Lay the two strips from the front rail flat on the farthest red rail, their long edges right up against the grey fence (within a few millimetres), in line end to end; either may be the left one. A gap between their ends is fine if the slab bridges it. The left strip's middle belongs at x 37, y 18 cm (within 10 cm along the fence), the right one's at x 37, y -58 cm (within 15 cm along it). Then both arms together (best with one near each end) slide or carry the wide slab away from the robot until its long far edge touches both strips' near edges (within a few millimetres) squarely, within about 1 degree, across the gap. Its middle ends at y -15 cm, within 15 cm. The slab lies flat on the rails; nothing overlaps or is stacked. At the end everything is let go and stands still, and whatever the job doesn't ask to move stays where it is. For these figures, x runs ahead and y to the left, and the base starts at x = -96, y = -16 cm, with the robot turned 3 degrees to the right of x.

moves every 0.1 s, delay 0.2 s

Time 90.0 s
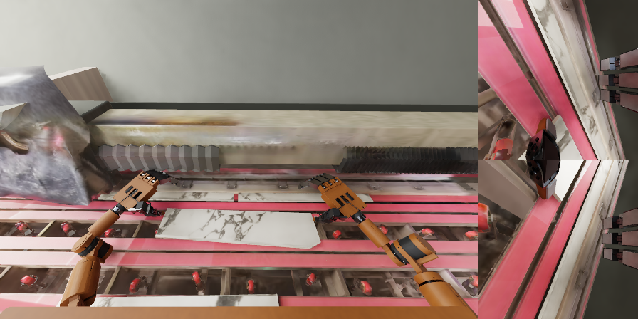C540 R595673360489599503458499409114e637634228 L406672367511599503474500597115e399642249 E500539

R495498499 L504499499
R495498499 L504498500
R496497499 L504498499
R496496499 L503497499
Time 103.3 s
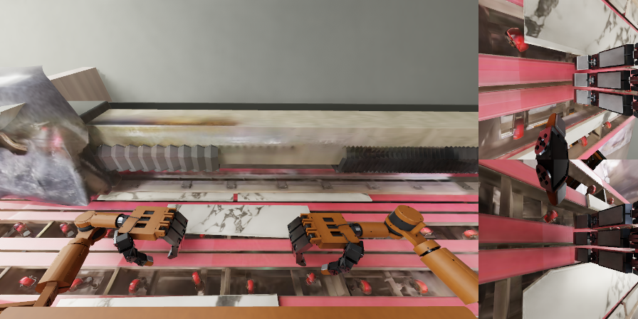C540 R570667298507594468564471429049e654623246 L427668306488595472572528563048e375636254 E500539

hold
R500505501 L501504501
R502510501 L502507501
R502511501500500499500 L502509501
R501510502 L501509502
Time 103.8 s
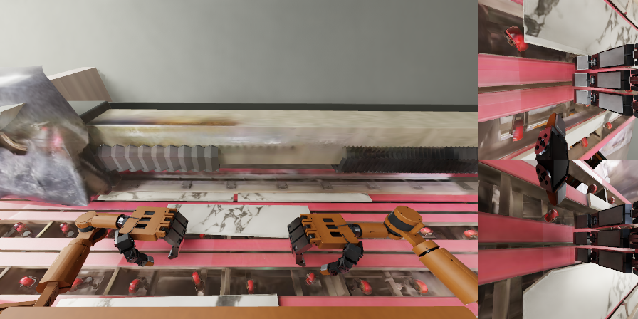C540 R570669298507594468564471429049e653623246 L427669306488595472572528563048e376636254 E500539

R500506505 L500506504
R500503507 L500503506
R500501507 L500501507
R500501507 L500500506
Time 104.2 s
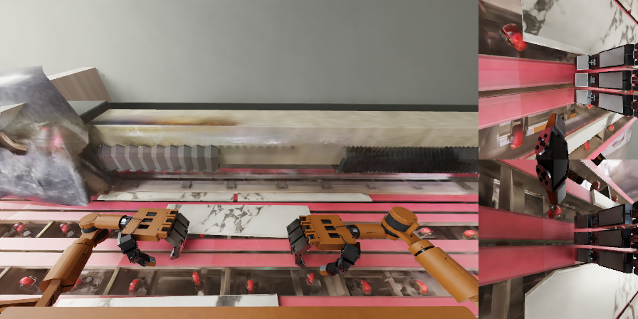C540 R570672299508594467564470429049e652624247 L427672307488595471572528563048e376635255 E500539

R500501506 L500500505
R500501506 L501501503
R501502507 L501501504
R500502507 L500500504
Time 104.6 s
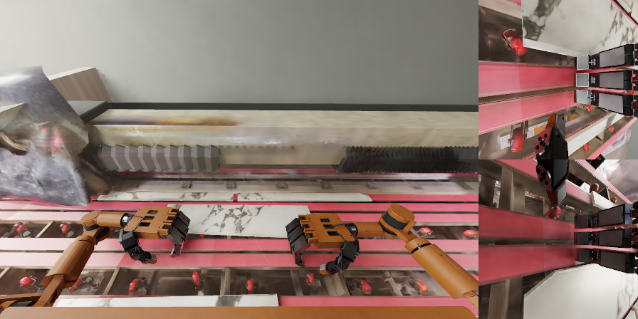C540 R570671299508593464565468431049e651624249 L427672309488595471573528563048e376635258 E500539

R500502508 L500500504
R501502509503500499500 L500501505
R501502509504500499500 L500501505
R500503510504501500500 L501501506
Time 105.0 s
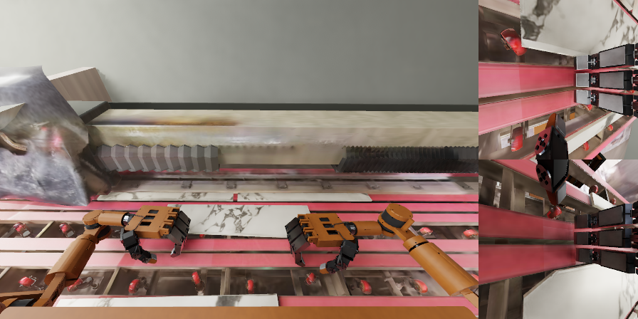C540 R570671300508592462565466432049e650624251 L427672309488594469573529562048e377634259 E500539

R500504511505501500500 L501501506
R500504512507501500500 L500501506
R500505513508501500500 L500501506
R500505514508500500500 L500501506
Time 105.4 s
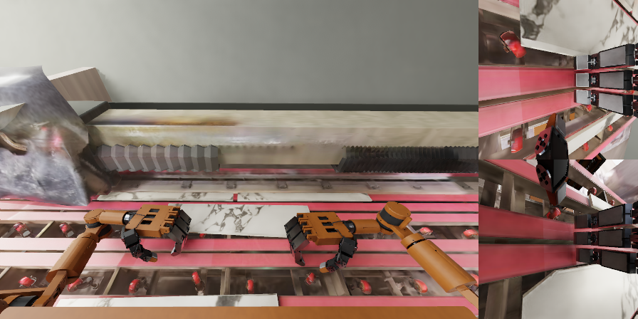C540 R570670300509591459565464434049e649624252 L428672310488594469573529562048e377634261 E500539

R500506515509500500500 L500501505
R500507516510501500500 L501501505
R500508517512501500500 L500501506
R500508518513501500500 L500501506
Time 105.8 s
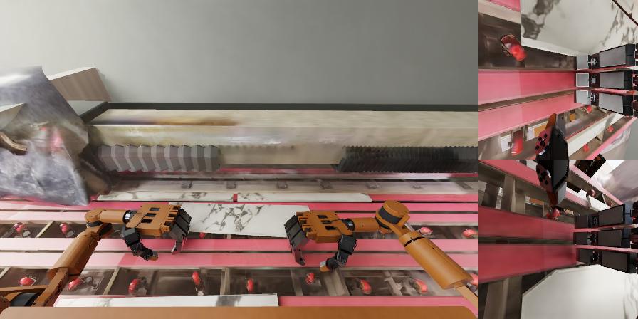C540 R570669301509589456566461435049e648624254 L428672311488594469573529562048e377633262 E500539

R500509519513500500500 L501501506
R500509521513500500500 L501501505
R500509522513500500500 L500501505
R500509523513500500500 L500501505
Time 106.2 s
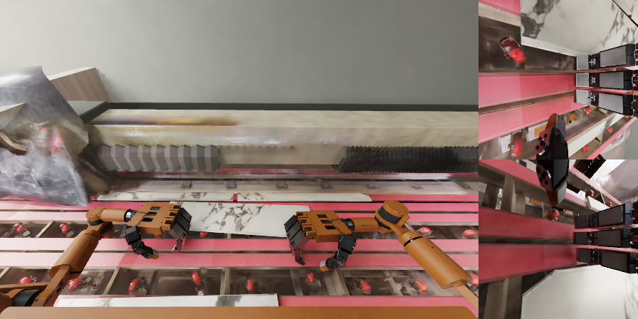C540 R570669301509589455566461436049e648624254 L428672313488594469573529562048e377633263 E500539

R500508523513500500500 L500501504
R500508523513500500500 L500501503
R500511521517501500500 L500501503
R500514520519501500500 L500501503
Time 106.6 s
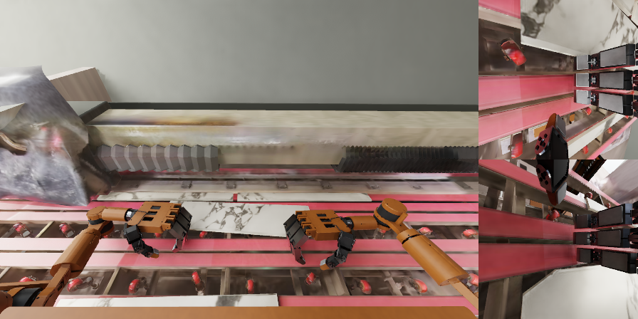C540 R570668302509587451566458438049e648624256 L428672314488594469573529562048e377632264 E500539

R500514520519501500500 L500501503
R500514520519501500500 L500501503
R500514520519501500500 L501501502
R500514520519501500500 L500501502
R500511516515501500500 L500501503
R500508511511501500500 L500501502
R499504506506500500500 L500501502
R499501500501500500500 L500501503
R500499496 L500501502
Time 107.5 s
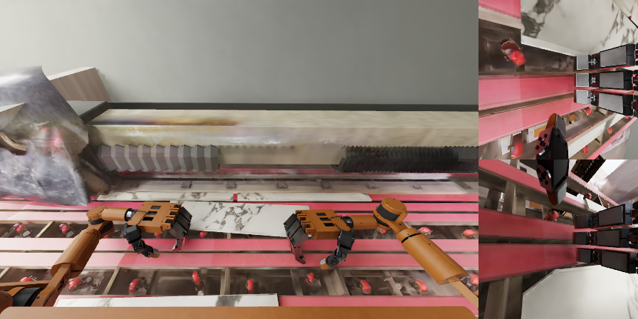C540 R570668302509587451566458438049e648624256 L428672314488594469573529562048e377632264 E500539

R500499495 L500501502
R498503494506502500500 L500501503
R496507493510504500500 L500501502
R496507493510504500500 L500501502
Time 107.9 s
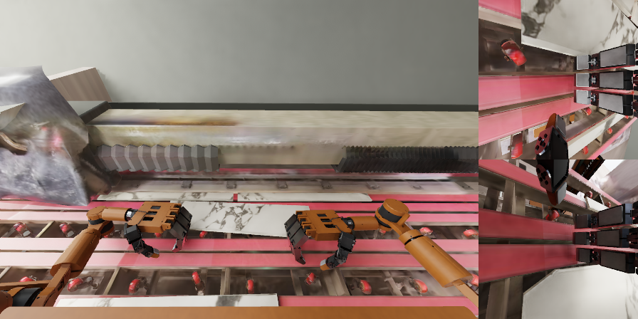C540 R570668301509589455565460435049e649624254 L428672314488594470573529562048e377632264 E500539

R497507493509504500500 L500501502
R499504496505502500500 L500501502
L500501502
L500501502
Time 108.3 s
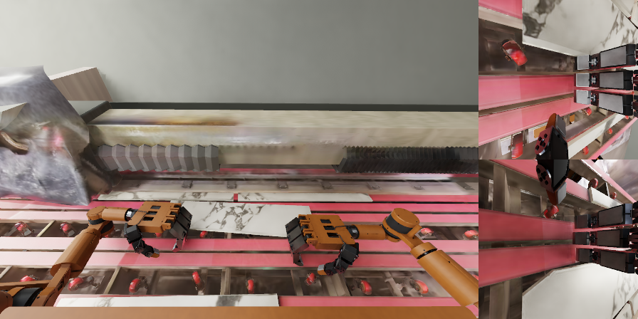C540 R568671299507594467561470427049e652624245 L428672314488595470573529562048e377632264 E500539

L500501502
L500501502
L500500502
L500501502
L500501502
R500500503 L500501502
R500500505 L500501502
R501500506 L500501502
R501500506 L500501502
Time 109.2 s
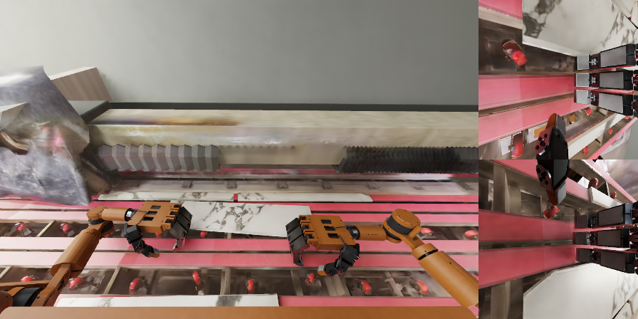C540 R569671299506594468561471426049e653624245 L428672314488595470573529562048e377632264 E500539

R501500506 L500501502
R501501505 L500501503
R501500504 L500501503
R501500503500499499500 L500501503
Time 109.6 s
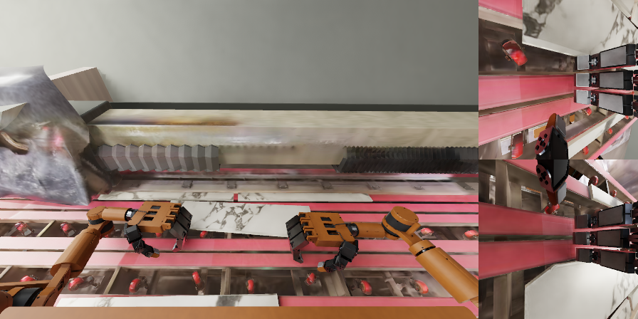C540 R569671302506594468561471426049e652624247 L428672314488595470573529562048e377632264 E500539

R500501503 L500501503
R500500504 L501501503
R501500505 L501501503
R501501505 L500501503
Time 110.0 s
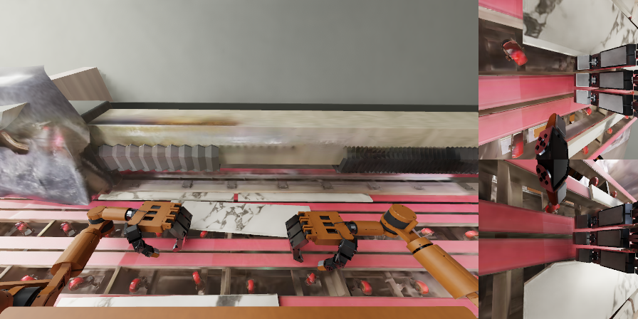C540 R570671303508594467562469427049e651624249 L428672314488594469573529562048e378632265 E500539

R501501505 L500501503
R501501506 L500501503
R501501506501499500500 L500501503502499500500
R501501505 L501501503
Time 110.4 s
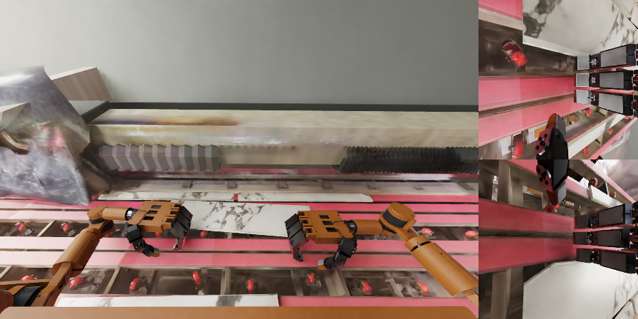C540 R570671303508594465562468428049e650624250 L428672314488595470573529562048e378632265 E500539

R501501506 L501501503
R501501506 L500500503
R501501505 L500500503
R501501506501499500500 L500501502
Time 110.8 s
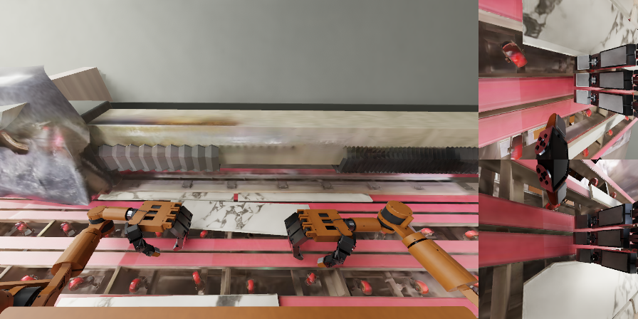C540 R570671305508594465563468429049e649624252 L428672315488595470573529563048e378632265 E500539

R501501506 L500501502
R501501506 L501501503
R501502506 L500500503
R501502507 L500500502
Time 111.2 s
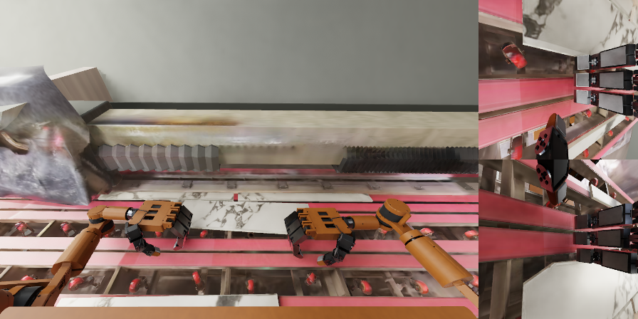C540 R570671306508593465564468430049e649624254 L428672315488595471573528563048e378632265 E500539

R500501506 L500501502
R501501506502499500500 L500501502
R501501506 L501500502
R501501506 L501500503
